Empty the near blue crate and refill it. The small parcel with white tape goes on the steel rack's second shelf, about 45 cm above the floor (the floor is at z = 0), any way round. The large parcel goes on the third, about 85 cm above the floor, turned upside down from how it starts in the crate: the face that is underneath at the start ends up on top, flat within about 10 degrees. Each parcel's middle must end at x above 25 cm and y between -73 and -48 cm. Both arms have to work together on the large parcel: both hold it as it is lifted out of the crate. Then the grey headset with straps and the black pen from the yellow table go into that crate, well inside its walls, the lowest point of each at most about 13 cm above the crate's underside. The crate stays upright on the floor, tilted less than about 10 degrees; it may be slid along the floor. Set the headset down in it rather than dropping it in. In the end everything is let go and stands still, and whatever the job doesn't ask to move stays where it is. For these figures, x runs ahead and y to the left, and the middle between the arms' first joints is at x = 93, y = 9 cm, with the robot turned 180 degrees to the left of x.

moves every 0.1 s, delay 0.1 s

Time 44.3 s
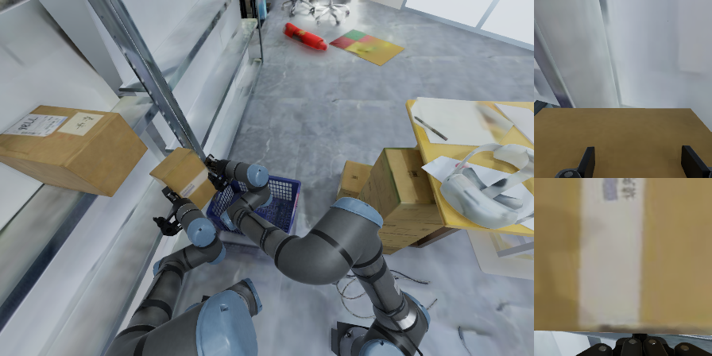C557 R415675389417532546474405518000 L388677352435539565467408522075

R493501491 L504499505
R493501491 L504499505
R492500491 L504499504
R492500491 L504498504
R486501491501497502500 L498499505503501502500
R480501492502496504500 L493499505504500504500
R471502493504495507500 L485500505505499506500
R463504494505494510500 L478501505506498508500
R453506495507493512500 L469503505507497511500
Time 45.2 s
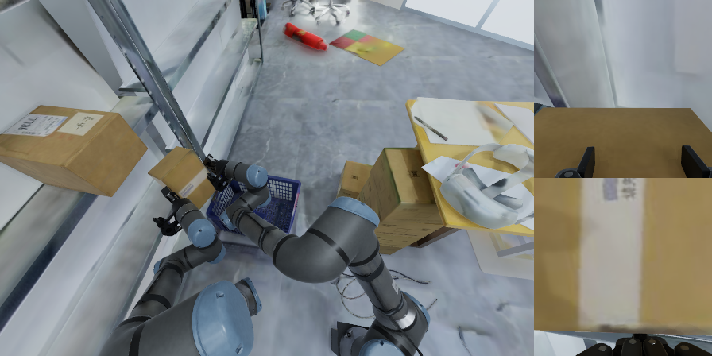C557 R413675390416529546476404516000 L386677353434535566470407520075

R446508495508492514500 L463505506508497513500
R440510496509492516500 L457507507509497515500
R435511497510492517500 L453509507510497516500
R432513498510492519500 L449511508511497517500
R429515499511492520500 L447512509511497519500
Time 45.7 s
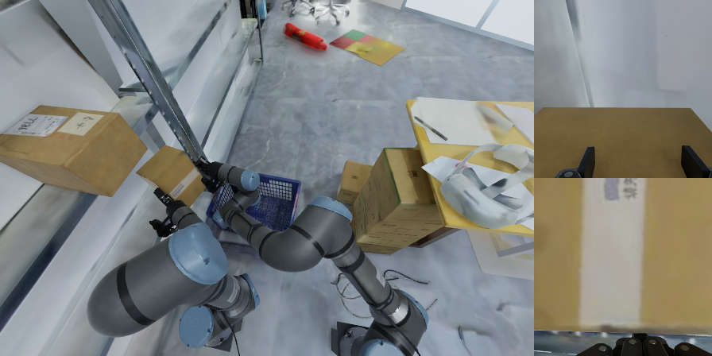C557 R399677392411512543490401506000 L374678354427521565482402511075

R433516498510492518500 L450513509510497517500
R437517497508492516500 L454514508508497515500
R447517495506493512500 L463514507506498512500
R455517494505494509500 L470514506505498509500
R466516492503495507500 L479514506503499507500
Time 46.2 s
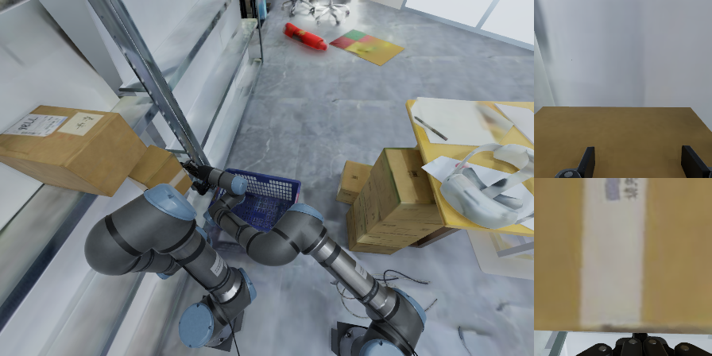C557 R382681395408492538507400497000 L359682356422502563498400501075

R473516491502496505500 L485514505502500505500
R482512494501496503500 L490510501502501503500
R488509497501497501500 L493507498
R493506500501497500500 L495504494
R497504504 L496503492
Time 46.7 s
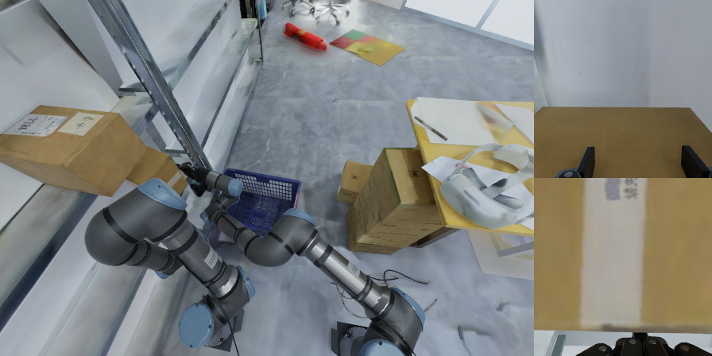C557 R376685396408486536513401495000 L354685356421497562503400499075

R501503507 L496502490
R504501511 L495502488
R505500511 L496502490
R505500509 L497502492
R503500506 L498502495
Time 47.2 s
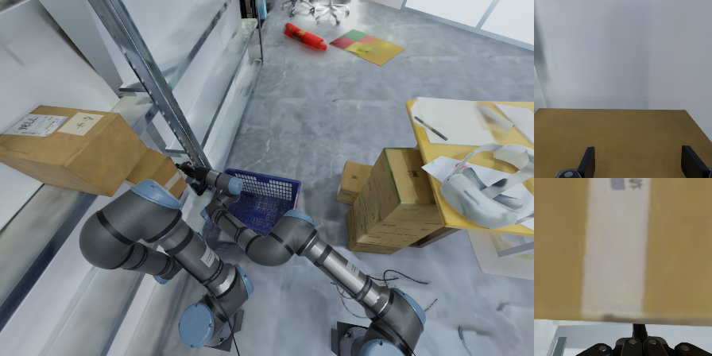C557 R376686398407486534512401494000 L353685354422496563504400498075

R502500503 L499502497
R502500502 L499502498
R502500501 L499502499
hold
hold
hold
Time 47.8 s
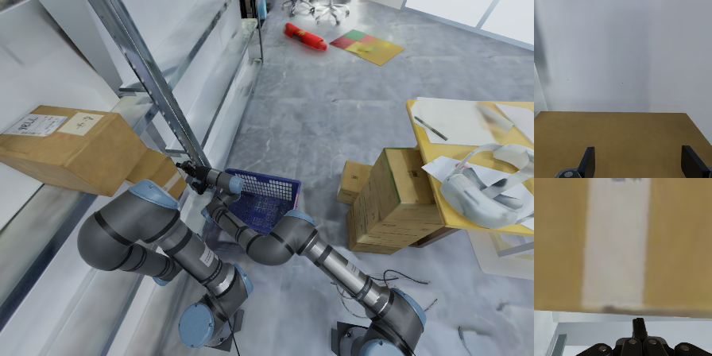C557 R376686399407487534512401494000 L352685353422496563503400498075

hold
hold
R500498500
R499497500
R499497500
R499498500
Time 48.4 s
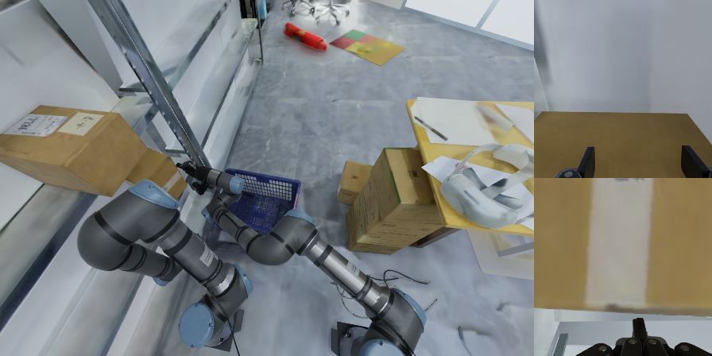C557 R376686399407487534512401494000 L352686353422497563503400498075

hold
hold
hold
R500502500
R500502500
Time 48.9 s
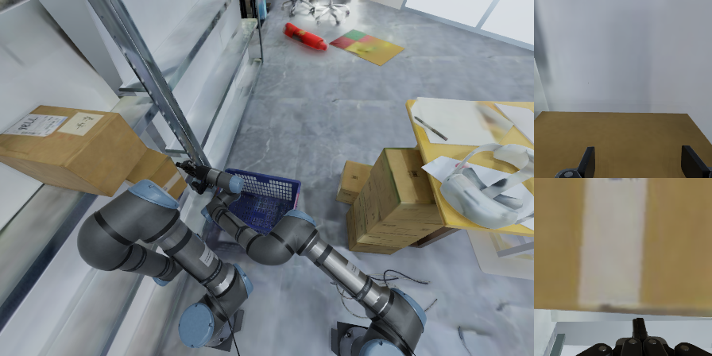C557 R376685399407486534512401494000 L352686353422497563503400498075

R500503500
R506497504496500500540 L503494497499499498500
R511491508493501501540 L506489494498498497500
R521481514487501501540 L513481490496498495500
R530468520483502502540 L519476487495497493500
R542459524477503502540 L528471485494498491500
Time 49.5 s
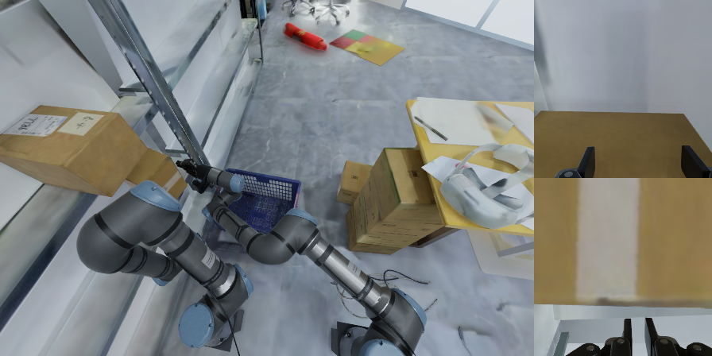C557 R378684400407488535513401499022 L353683352421499562501400500075

R552452526472504503540 L536468483494499490500
R566445526467506504530 L543467484494501489500
R578440526463507505529 L548468485494503489500
R590437522459510506516 L549471488495504490500
R599435518457512506500 L548474490496505491500
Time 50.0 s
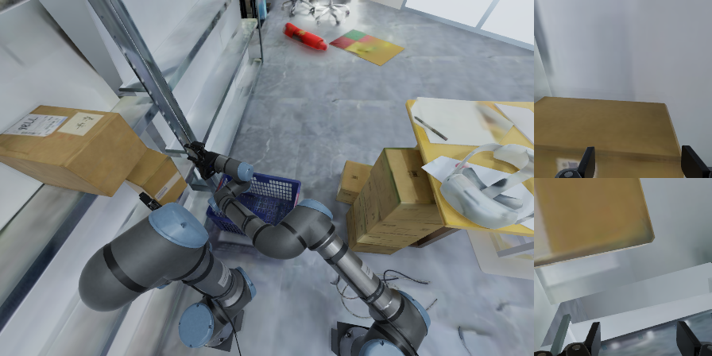C557 R394671408409497542516405528069 L364674348422511561491401506075

R607437511456514507500 L542479493498505493500
R612439506455516508500 L536482495499505494500
R616443499455518508500 L525488496499504496500
R618446495456520508500 L516493498499503497500
R620450490456523508500 L509497498
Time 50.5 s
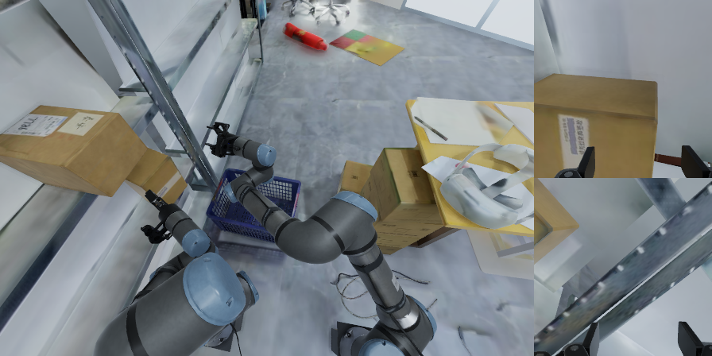C557 R425653412416513552529429564070 L376667346426518565484402509075

R621453487457525507500 L505499499
R622455484458528506500 L503500500
R622456482459530505500
R623459479461532505500
R623461475463533504500
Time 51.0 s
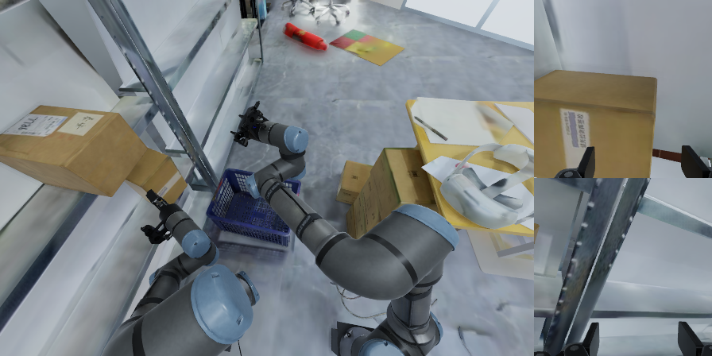C557 R461639409430533563552464578070 L377666345427519566483402510075

R623464471465533504500
R623466466467534504500
R621468461469534505500
R620469457470535505500
R619470453472535506500
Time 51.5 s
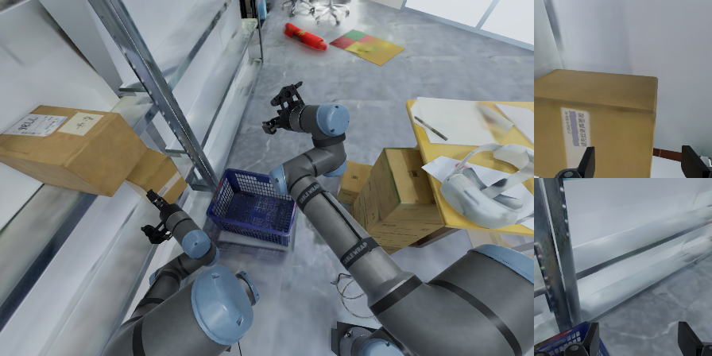C557 R497628400450555567578493563070 L377667345427519566483402510075

R617470449473536506500
R616470446475536506500
R615469444476537506500
R616471444478538506500
R616473444479539505500
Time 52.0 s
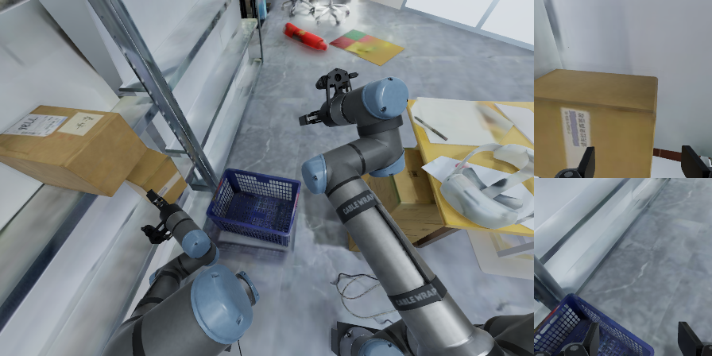C557 R532620386471572564595512529070 L377667345427519566483402510075

R617475444481541504500
R617477444482542504500
R616478442484542503500
R615479440485543502500
R613480436486543501500
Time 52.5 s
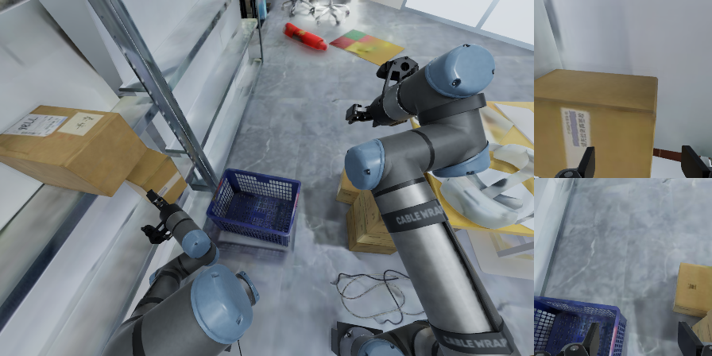C557 R563613371491582556598518490070 L377667345427519566483402510075

R611480433487543500500
R608480428488543499500
R606479425489544499500
R600479422490543498500
R596479421491542497500
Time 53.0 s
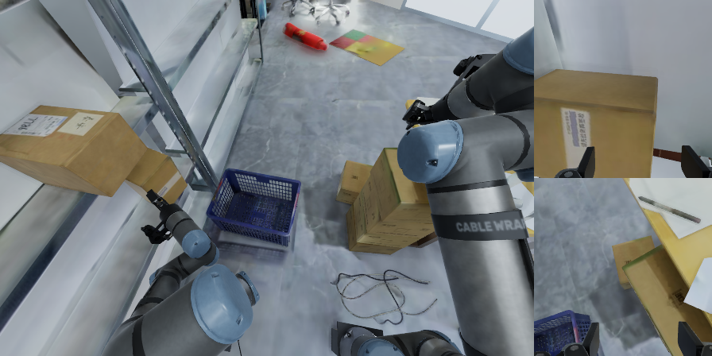C557 R599607350515590541581513442070 L377667345427519566483402510075

R586480423492539497500
R577480425493536496500
R566482432494531496500
R556483438495528496500
R545486448496523497500
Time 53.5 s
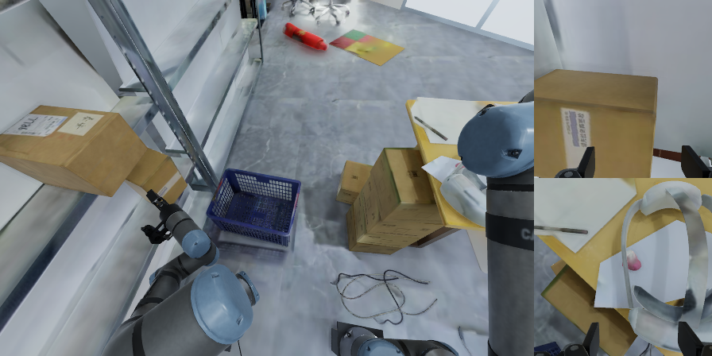C557 R624602328531592524552504415070 L377667345427519566483402510075

R537488455497519497500
R525491469498513498500
R516494480499508498500
R509496489500504499500
R504498494
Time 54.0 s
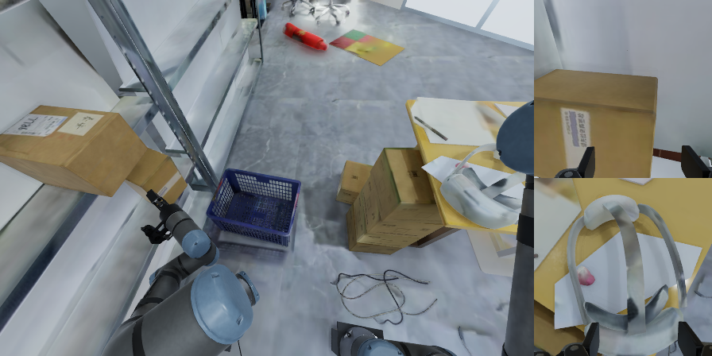C557 R634599316537592515536500407070 L377667345427519566483402510075

R502499496
R501499497
R501499498
hold
hold
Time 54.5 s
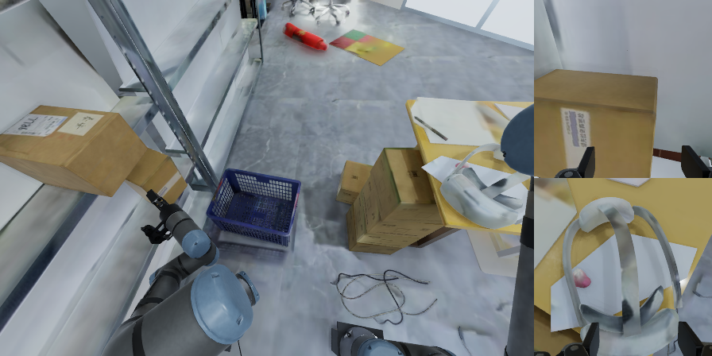C557 R635598315538591515535500406070 L377667345427519566483402510075

hold
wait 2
R504509503499500501488
R508517505499500503488
R515530509498499505488
R521540512497499507490
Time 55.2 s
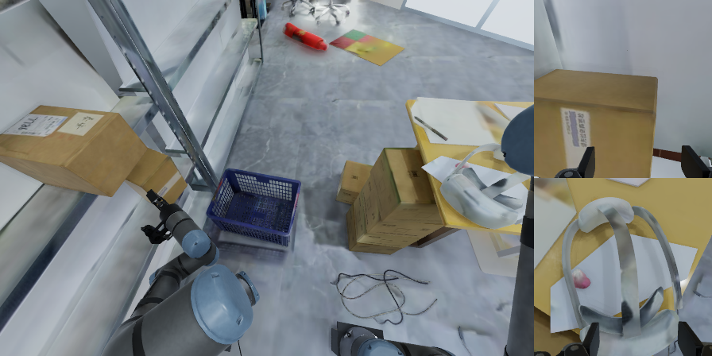C557 R636600315537592515535501406064 L377667345427519566483402510075

R525549513496498508500
R528556514496498509500
R525557513496498508500
R522555511497499507500
R518548508498499505500
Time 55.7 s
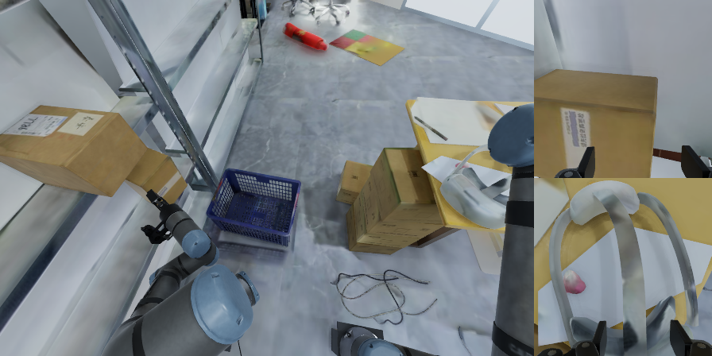C557 R643613319530595512537500407058 L377667345427519566483402510075

R514541506498500504500
R509529504499500503500
R506519502
R503511501
R501506501
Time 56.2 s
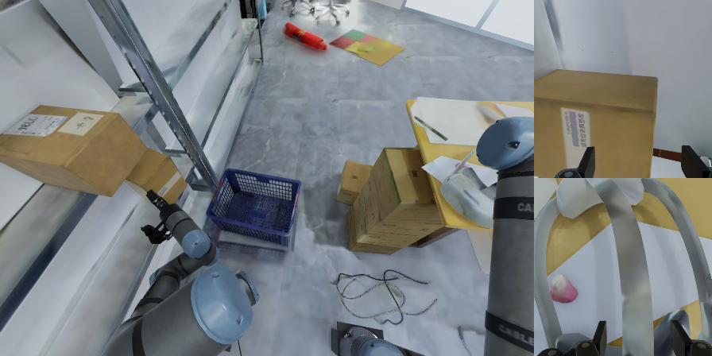C557 R647624320526596511537500407058 L377667345427519566483402510075

R500504501
R500503501
hold
hold
hold
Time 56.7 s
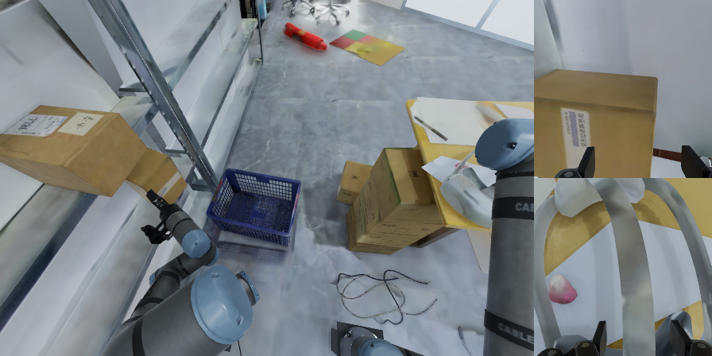C557 R647625320525596511537500407058 L377667345427519566483402510075

hold
hold
hold
R500499500500500500460
R500499500500500500460
R500499500500500500460
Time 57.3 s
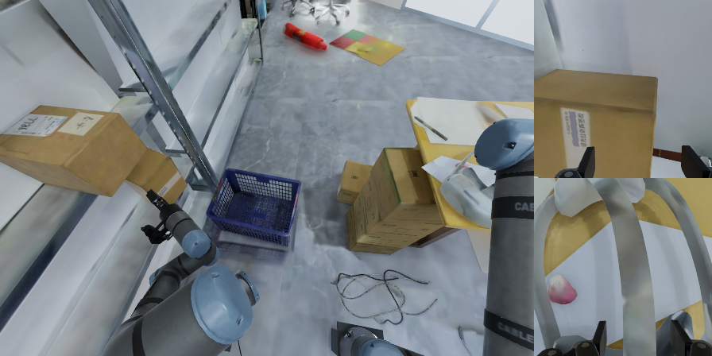C557 R647626321525596510537500407058 L377667345427519566483402510075

hold
R500499500500500500460
R500500500500500500471
R500500500500500500473
R500500500500500500473
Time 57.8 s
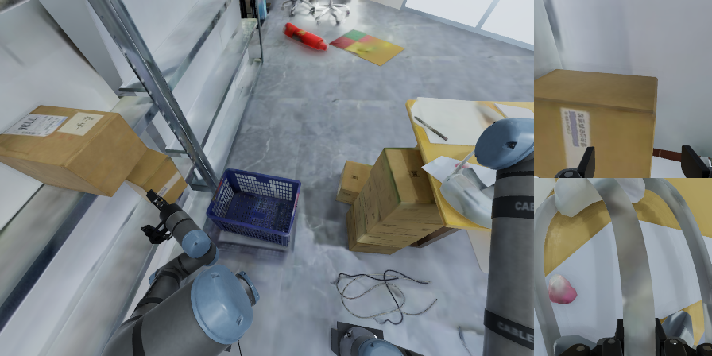C557 R647625321525596510537500407027 L377667345427519566483402510075

R500500500500500500473
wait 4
R499491500
R498483501500500499490
R494470503500499499490
R491459505501498498490
R480450511501494499490
R471444516502491499490
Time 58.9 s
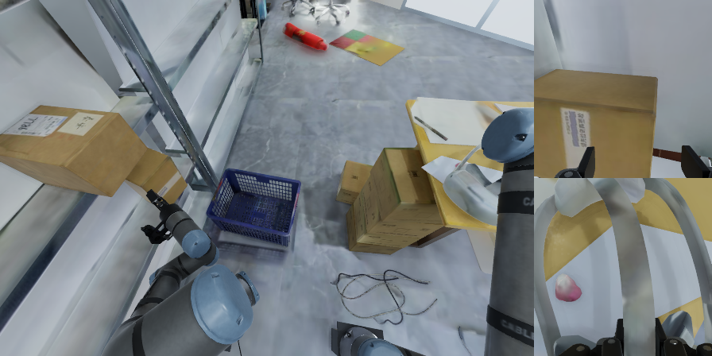C557 R646619321526596510538500407027 L377667345427519566483402510075

R453447526502485501490
R437453535502479503490
R419468544501473505490
R407481550501468507490
R397496552501465508490
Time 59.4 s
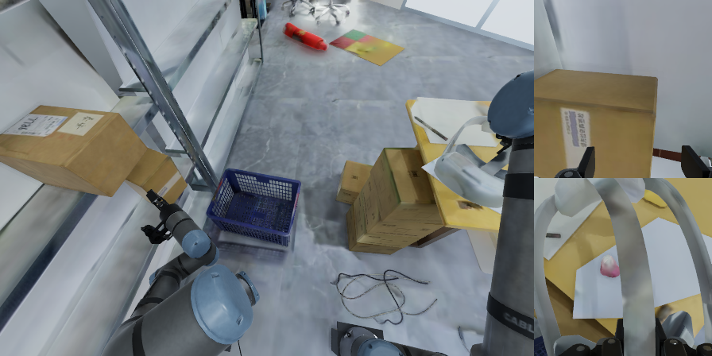C557 R631605329522596516553502415027 L377667345427519566483402510075

R392507552501464509490
R389516550500463509490
R387523547500463509490
R386530544499462508490
R386535541499462508490
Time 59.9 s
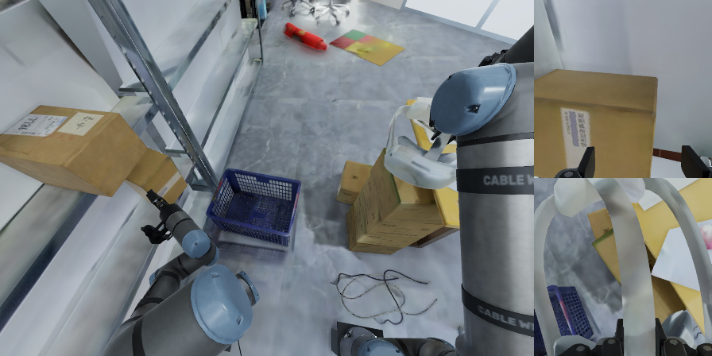C557 R600607345506597522579509440027 L377667345427519566483402510075

R387541539499462507490
R389546537499461506490
R393554535499461504490
R396560535499461503490
R403569534499462501490
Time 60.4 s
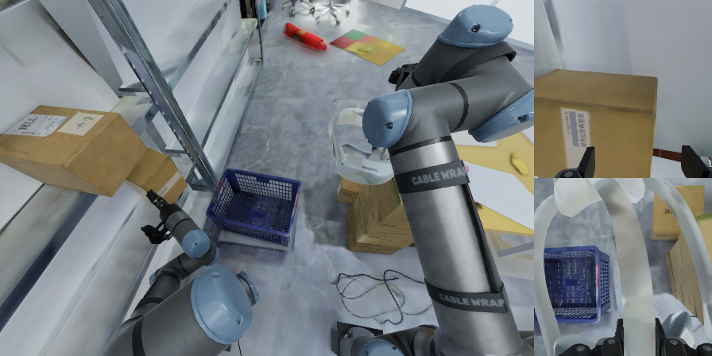C557 R567620357491598520596514475027 L377667345427519566483402510075

R409577534498463500490
R418585535498464498490
R425592536498465497490
R428594538500467497490
R430595539501468497490
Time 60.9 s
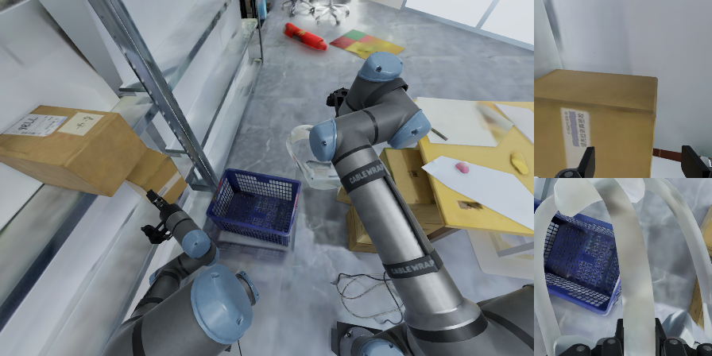C557 R541643368485598513598513512027 L377667345427519566483402510075

R428594539502470497490
R426593538503471497490
R423591536503472498490
R421590535504473498490
R418589532505473499490
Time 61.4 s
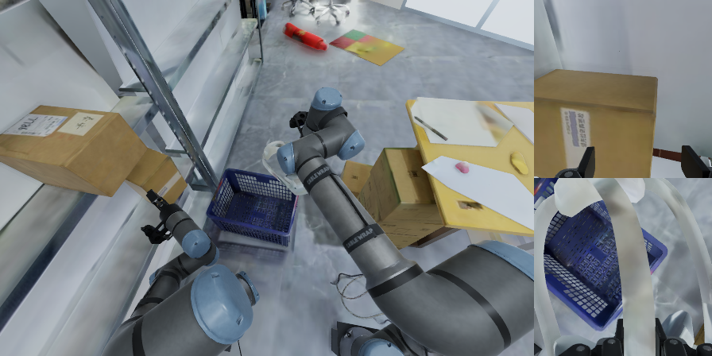C557 R520670380484598510590510542027 L377667345427519566483402510075

R417589529505474500490
R415589525506475500490
R415589522506475500490
R416587517506476501490
R418584513506477501490
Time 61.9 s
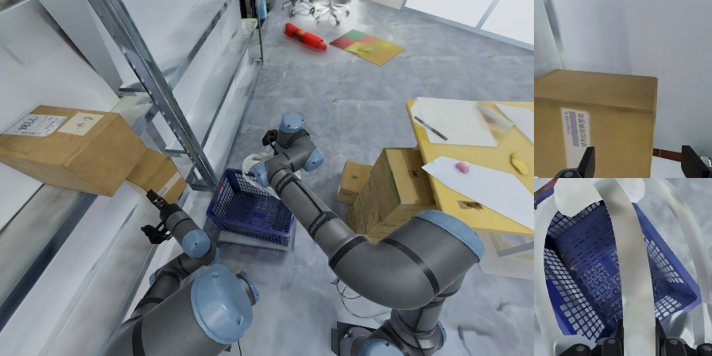C557 R495697389482598511576507565027 L377667345427519566483402510075

R424578509506479501490
R429573505506481501490
R437564502505484501490
R444557500505486501490
R454547499504488501490
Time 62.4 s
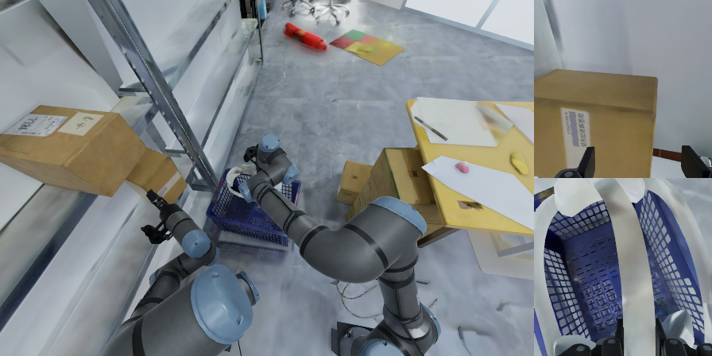C557 R473720392479597513560503580027 L377667345427519566483402510075

R461539499504490501490
R473527499503493501490
R482517499502496500490
R490509499
R494504500
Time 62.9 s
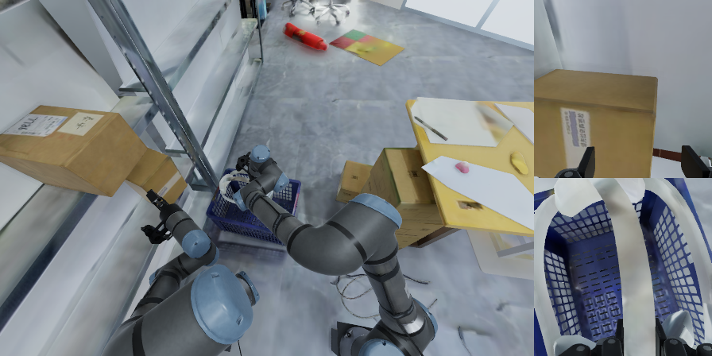C557 R463731392477596514553501585027 L377667345427519566483402510075

R497502500
R498501500
hold
hold
hold
